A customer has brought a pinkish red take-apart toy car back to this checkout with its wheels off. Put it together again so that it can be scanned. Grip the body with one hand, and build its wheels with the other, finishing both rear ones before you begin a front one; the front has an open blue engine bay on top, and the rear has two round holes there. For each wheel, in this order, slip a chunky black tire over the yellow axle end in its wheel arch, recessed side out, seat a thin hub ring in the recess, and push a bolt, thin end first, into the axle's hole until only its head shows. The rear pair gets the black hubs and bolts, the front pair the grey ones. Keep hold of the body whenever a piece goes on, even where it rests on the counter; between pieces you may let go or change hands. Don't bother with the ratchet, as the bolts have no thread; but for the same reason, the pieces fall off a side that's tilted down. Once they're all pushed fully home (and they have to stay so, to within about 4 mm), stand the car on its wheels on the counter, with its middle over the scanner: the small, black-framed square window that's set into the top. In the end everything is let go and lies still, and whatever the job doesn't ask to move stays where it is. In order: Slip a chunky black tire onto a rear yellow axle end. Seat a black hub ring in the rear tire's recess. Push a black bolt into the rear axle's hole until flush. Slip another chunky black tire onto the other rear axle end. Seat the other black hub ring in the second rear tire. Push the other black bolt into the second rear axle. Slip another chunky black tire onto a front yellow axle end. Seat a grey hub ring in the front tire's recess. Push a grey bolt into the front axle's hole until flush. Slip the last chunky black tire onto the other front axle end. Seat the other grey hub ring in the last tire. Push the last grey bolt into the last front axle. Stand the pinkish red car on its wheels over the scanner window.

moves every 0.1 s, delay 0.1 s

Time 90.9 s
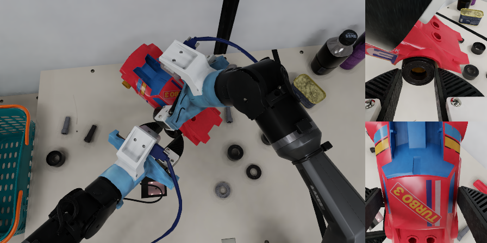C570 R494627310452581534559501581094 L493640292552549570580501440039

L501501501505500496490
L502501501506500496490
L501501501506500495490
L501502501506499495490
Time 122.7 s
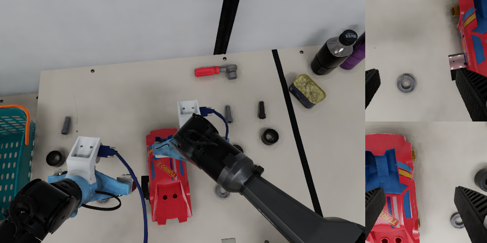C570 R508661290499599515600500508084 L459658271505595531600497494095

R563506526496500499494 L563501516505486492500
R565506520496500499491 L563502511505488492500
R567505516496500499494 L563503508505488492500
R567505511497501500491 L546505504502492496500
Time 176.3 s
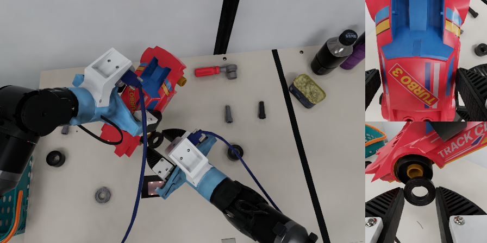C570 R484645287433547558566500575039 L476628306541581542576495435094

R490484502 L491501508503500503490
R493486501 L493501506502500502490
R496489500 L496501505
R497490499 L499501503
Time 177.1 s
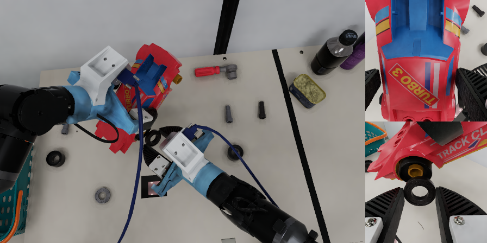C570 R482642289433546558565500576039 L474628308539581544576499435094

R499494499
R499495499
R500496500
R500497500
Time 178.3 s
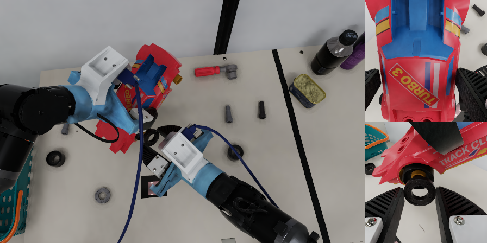C570 R481640288432545558565500576039 L474628308539581544576499435094

R496503501
R496506501498500497490
R496508501498500497490
R497509502498500497490
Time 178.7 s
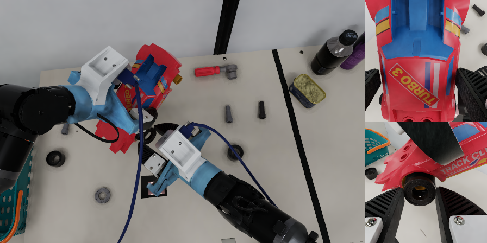C570 R480638289431544558565500576039 L474628308539581544576499435094

R497509502498500497490
R497508502498500497490
R498508502498500498490
R498508502498500498490
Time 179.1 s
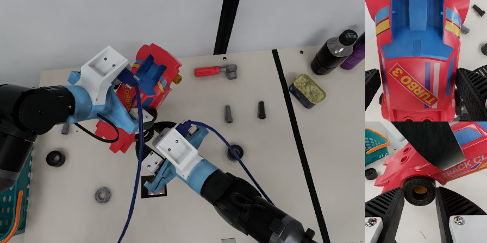C570 R479638290432544558565500576039 L474628308539581544576499435094

R498507501497500498490
R498505501498500498490
R499504501498500498490
R499502502
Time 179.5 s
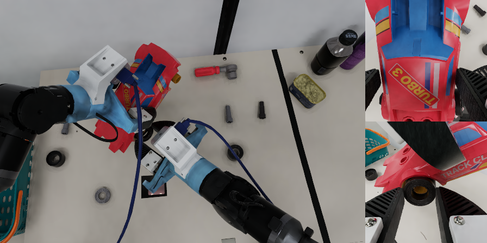C570 R478638290432545558565500576039 L473628308539581544576499435094

R498502502500500499490
R498501502502500501490
R498501502504500504490
R498501503505501506490
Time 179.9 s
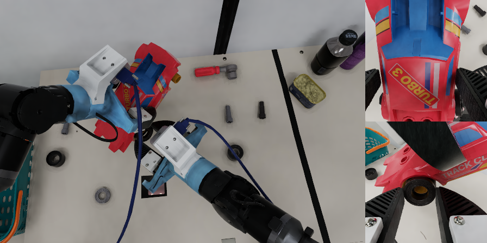C570 R478638290432544558565500576039 L473628308539581544576499435094

R497503502506502507490
R497504502507502507490
R497505502506502506490
R498507502504501504490 L501501498
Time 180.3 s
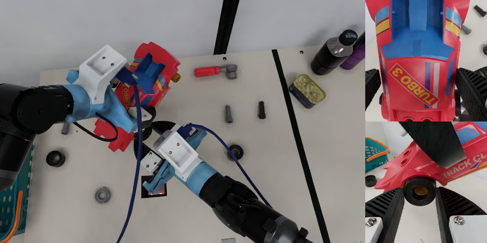C570 R478638290430535562566500575039 L473628309539581544576500435094

R499509502504501504490 L501501498
R499511502503500504490 L502501498
R499511501504500505490 L502501498
R498511501504500505490 L502501498
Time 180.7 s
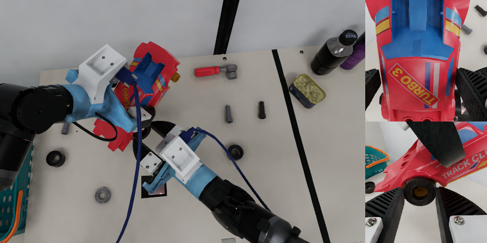C570 R477638291428527564567501574039 L473628309538581545576500435094

R498509501505500505490 L502500498
R499507501505500505490 L502500498
R499507501505499504490 L503500498
R499506500504499504490 L503500498
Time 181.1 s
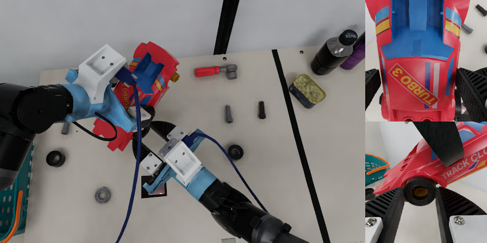C570 R477638291427518566567500574039 L472628309538581545576500435094

R499506500502499502490 L503500498
R499506500 L502500498
R499506500 L502500498
R499506500 L502500498
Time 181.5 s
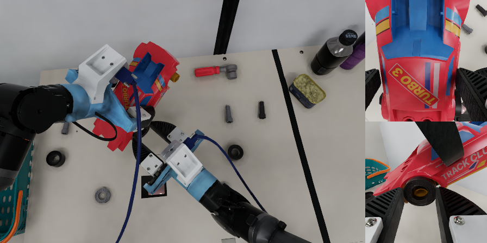C570 R476638291427515566567500574039 L472628309538581545576500435094

R499506500 L502500498
R499506500 L502500498
R500506500 L502500498
R500505500 L502500498
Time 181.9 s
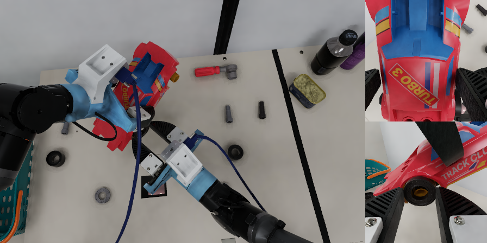C570 R476639291426514566567500575039 L472628309538581545576501435094

R500505500 L502500498
R500505499 L502500498
R500504499 L502500498
R500504499 L502499498
R500504500 L502499499
R501504500 L502500499
R500503500 L502499499
R500503499 L502499499
R500502500 L501499499
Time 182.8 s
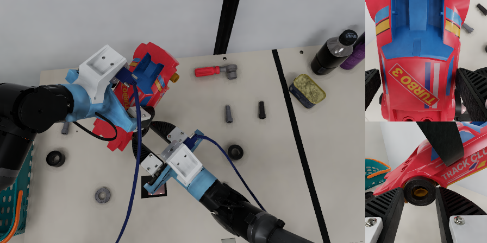C570 R476639291426514566567500575039 L472628309538581544576500435094

L501499499
R501502500 L501499499
L501499499
L501499499
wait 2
R503502497
R506502495
R510502494497500497490
R513499494495501495490
R515498494489500489490 L496499503
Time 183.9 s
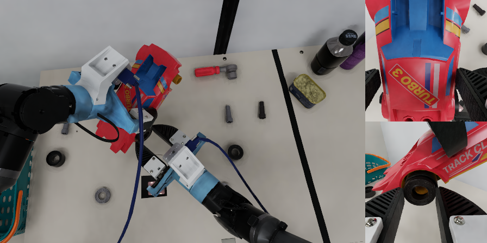C570 R478642289427520565566500575039 L474628307540581542575498434094

R517499494485500484490 L494499505
R516497496485500484490 L491500507503499502490
R513493497488500486490 L489501508503499503490
R502487501495499493490 L487502509503499504490
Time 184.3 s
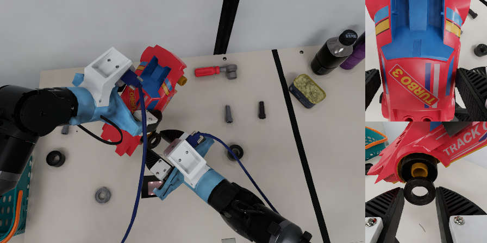C570 R484646287433546558566501575039 L477627306542581542575495434094

R492482504 L489503508503499504490
R490481505503499502490 L490503508502499503490
R493483504503499503490 L493502506
R496486502502500503490 L496501504
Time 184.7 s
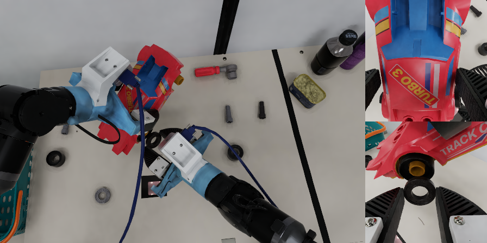C570 R483644288435550557565500576039 L474627307540581543576498435094

R497486501502500504490 L499501503
R497486502503500504490 L501501502
R497485502503500504490
R497486502503500503490
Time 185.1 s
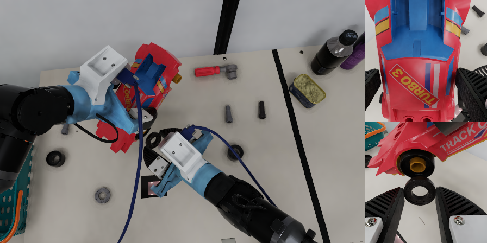C570 R482645288435551556566500576039 L474628308539581544576498435094

R497487502503500503490
R498490501502500503490
R499493501
R500496500
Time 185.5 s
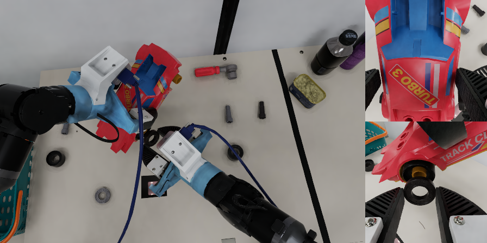C570 R482642288433548557565500576039 L474628308539581543576498435094

hold
hold
hold
hold
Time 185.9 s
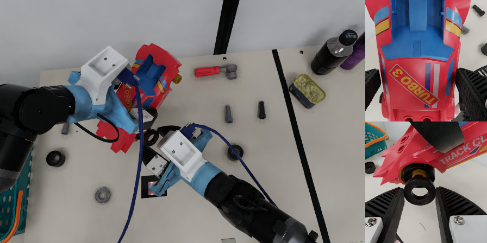C570 R482641288433547557566501576039 L474628308539581543576498435094

R499501501500499498490
R498501502499499497490
R497502502498499496490
R498506501497499495490
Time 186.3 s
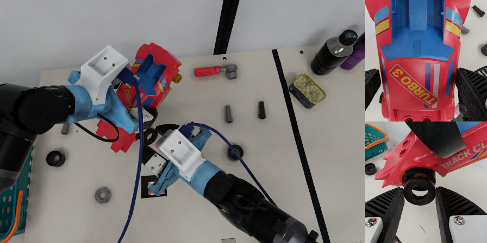C570 R481639289433547557565500576039 L474628308539581544576498435094

R498509501497500495490
R498511502497500496490
R498510502497500497490
R498509502498500497490
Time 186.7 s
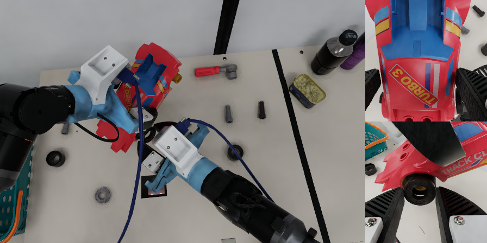C570 R480639290433548557565499576039 L474628308539581544576498435094

R498509502498500498490
R498508501498500498490
R498507501498500498490
R499505501498500498490
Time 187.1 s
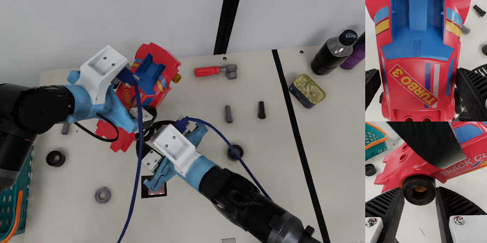C570 R479639290433548557565499576039 L473628308539581544576499435094

R499504501498500497490
R499503501498500497490
R499503501499500499490
R498503501501500501490
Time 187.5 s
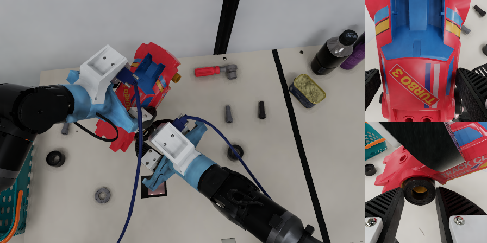C570 R479638290434550556565499576039 L473628308539581544576499435094

R498503502503500504490
R498503502505500506490
R497504502506501507490
R497505502506501507490
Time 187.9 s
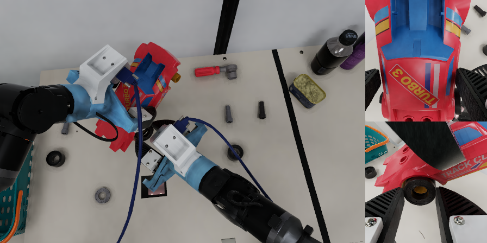C570 R478638291432544558564499576039 L473628308539581544576499435094

R498507502505502506490
R498508502503502504490 L501501498
R499511502503501503490 L501501498
R499513501503501503490 L502501498
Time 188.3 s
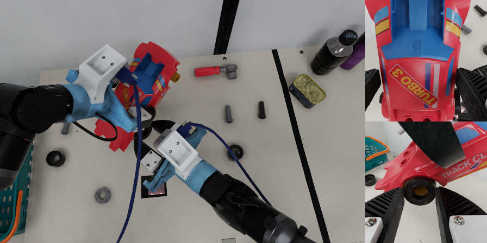C570 R478638291430536561566500575039 L473628309539581545576500435094

R500513501504501504490 L502501498
R499513501504500505490 L502501497
R499511501504500505490 L502501497
R499510501504500505490 L502501497
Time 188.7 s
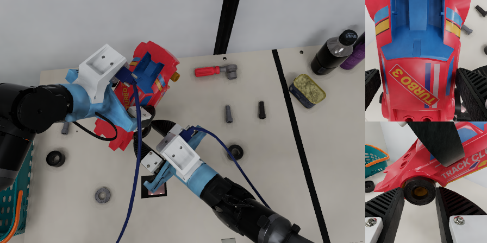C570 R477639291428527564566500575039 L473628309538581545576500435094

R499508501504500504490 L502500498
R499507501504500504490 L503500498
R500507501 L503500498
R500507500 L502500498
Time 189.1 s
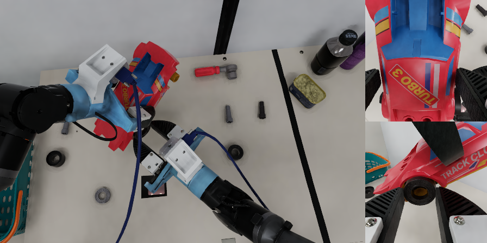C570 R477639292426520565566499575039 L472628309538581545576500435094

R500507500 L502500498
R500507500 L502500498
R500508500 L502500498
R500507500 L502500498
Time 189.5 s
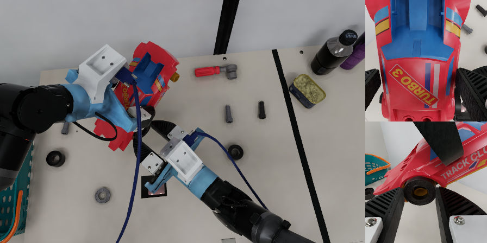C570 R477639292426518565566499575039 L473628309538581545576500435094

R500507500 L502500499
R500506500 L502499498
R500506500 L502499498
R501505500 L502499499
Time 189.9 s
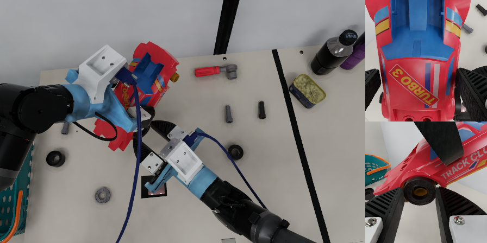C570 R477640292426518565566499575039 L472628309538581544576500435094

R501505500 L502499499
R501505500 L502499499
R500504499 L502499499
R500504499 L502499499
R500503500 L502499499
R501503500
R501503500
R500503500
R500503499
R500502500
R500502500
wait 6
R503502497
R506502494499500499490
R510502493496500496490
R513500493494501493490
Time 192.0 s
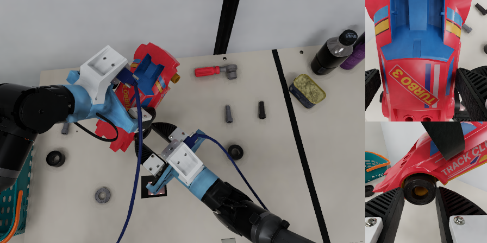C570 R478642290427522564566499575039 L474628308539582543576498435094

R515499493489501488490 L496499503
R517500494485501483490 L493499505
R516502496484501482490 L491499508503499502490
R515497497486500485490 L489499508503499503490
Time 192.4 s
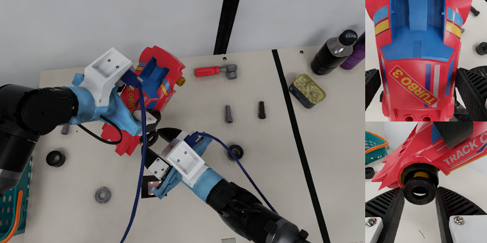C570 R483646288433545559565499576039 L477628306542581541575495434094

R503488500493500493490 L488501509504499504490
R492482503499499499490 L488502508503499504490
R490480504502499503490 L491502507503499503490
R493483504503500503490 L493502505
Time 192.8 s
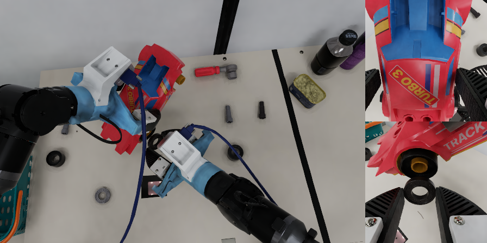C570 R483645288437555554565499576039 L475627307540581543576497435094

R496486502503500503490 L496502503
R497487502503500503490 L498503500
R497486502503500503490 L499503499
R497486502503500503490 L500502499
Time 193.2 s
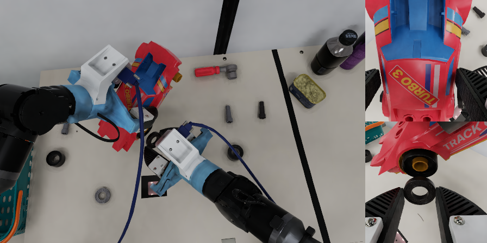C570 R483645288437555554565499576039 L474628308539581544576499435094

R498487502503500503490
R498489501502500502490
R499491501
R499492501
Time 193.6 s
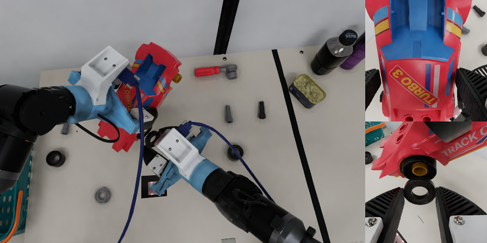C570 R482643288436554555565499576039 L474628308539581544576499435094

R500496500
hold
hold
hold
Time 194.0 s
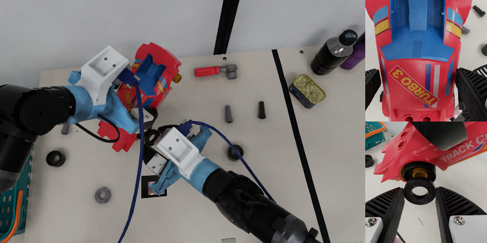C570 R482642289436553555565499576039 L474628308539581544576499435094

hold
R499500501
R497500502499501500490
R496500502
R496501503498501500490
R496504503
R496506502498500497490
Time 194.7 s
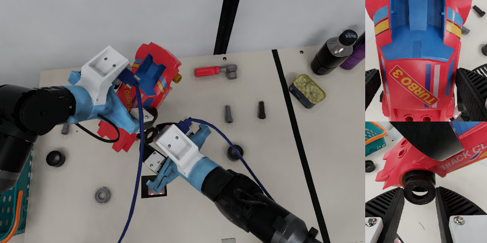C570 R481640290435551556566501575039 L474628308539581544576499435094

R497507502498500497490
R498508502498500497490
R498508502498500497490
R498507501498500497490
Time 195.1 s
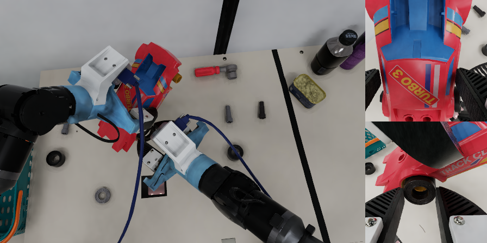C570 R480639291435551556566501575039 L474628308539581544576499435094

R498506501499500497490
R499504501499500497490
R499503501
R499503501
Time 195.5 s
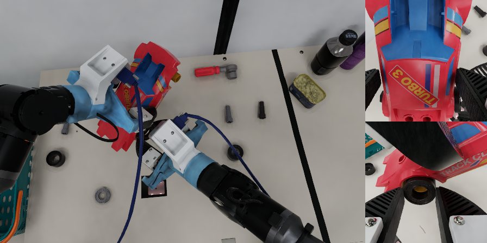C570 R479639291436552556566501575039 L473628308539581545576499435094

R499502502501500499490
R499501502502500501490
R498502502504500504490
R498502502506500506490
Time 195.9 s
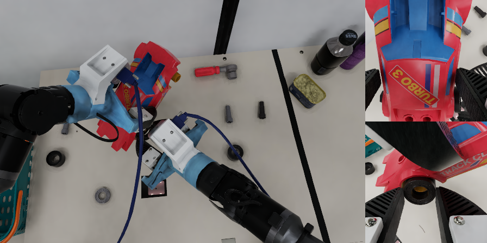C570 R479639291435551556566501575039 L473628308539581545576499435094

R498503502507500506490
R498504503507500506490
R499506503506501505490
R499508503504501504490
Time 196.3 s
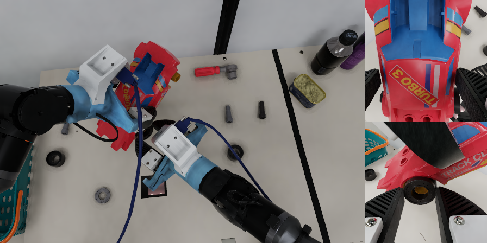C570 R478638291431542559566501576039 L473627308539581545576500435094

R499511502504501503490
R499513502503501503490
R499512502504500504490 L501501499
R500511502504500505490 L502501498
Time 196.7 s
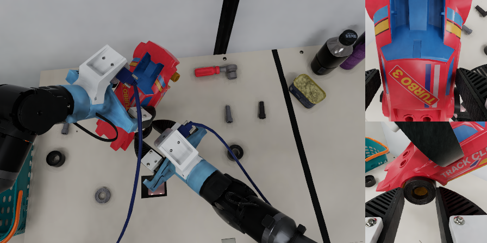C570 R478639292430535562566500575039 L473628309538581545576500435094

R499510502505500505490 L502501498
R499508502505500505490 L503500498
R499507502505500504490 L502500499
R499507501504500504490 L502500498
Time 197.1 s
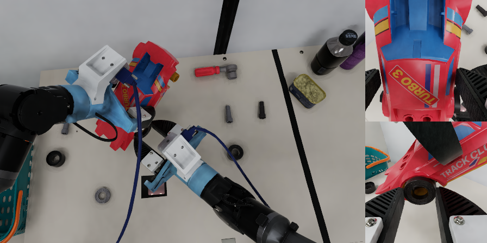C570 R477639292427526564566501575039 L473628309538581545576500435094

R500507500502500502490 L502500498
R500507500 L502500498
R500507500 L502500498
R500507501 L502500498
